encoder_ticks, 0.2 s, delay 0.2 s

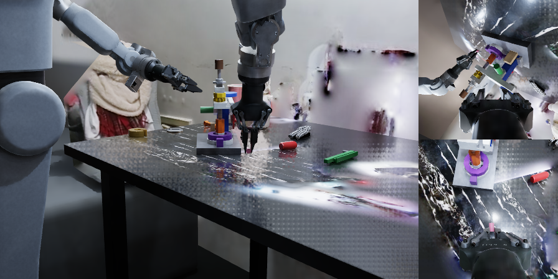R joints 22 38 -92 94 63 -41 -20, 466 -237 43, 12 21 -97, 86 -52 0, 11. L joints -4 -40 85 -71 75 2 -52, 542 68 160, 20 -95 -23, 74 30 -60, 37. Camera -278 -1018 304, 61 76 -22, 78 -62 0
2300,2480,1003,3118,2764,1578,1822,11,1998,1589,3015,1243,2900,2073,1455,37

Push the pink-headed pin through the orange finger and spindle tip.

2321,2481,966,3186,3088,1595,2114,0,1998,1589,3015,1243,2900,2073,1455,38
